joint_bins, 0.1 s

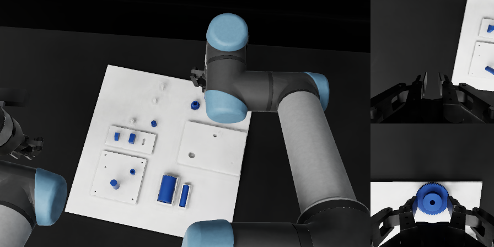R joints -178 -51 85 -125 -90 10, 688 -89 43, 1 0 -100, -14 -99 0, 48. L joints -189 -89 118 -119 -90 -9, 470 311 165, 0 0 -100, 0 -100 0, 21. Camera 248 -43 1069, 32 2 -95, 8 -100 0

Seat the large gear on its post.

128 128 128 128 128 128 144 128 128 128 128 128 128 62
